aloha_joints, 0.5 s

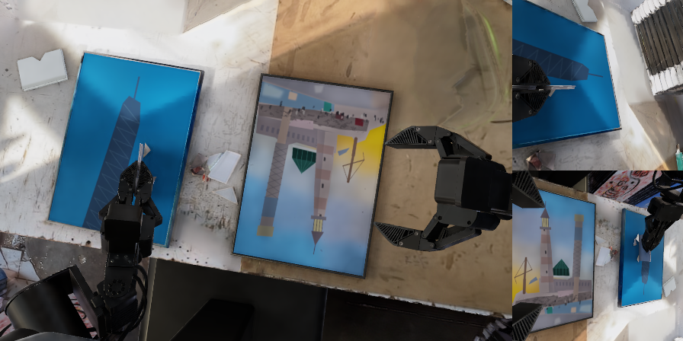R joints 42 -70 -6 -107 -15 -12 53, 226 -275 209, 2 67 -74, 100 -2 0, 103. L joints 32 15 -40 -96 3 5 53, 200 118 68, 77 22 -60, 4 -95 -30, 5. Camera 188 -178 850, 5 11 -99, 14 -98 -10
[0.565, 0.270, -0.699, -1.675, 0.057, 0.088, 0.928, 0.05, 0.731, -1.229, -0.098, -1.871, -0.254, -0.214, 0.924, 1.00]

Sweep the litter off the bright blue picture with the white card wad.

[0.405, 0.082, -0.918, -1.480, 0.032, 0.138, 1.063, 0.00, 0.731, -1.229, -0.098, -1.871, -0.254, -0.214, 0.924, 1.00]
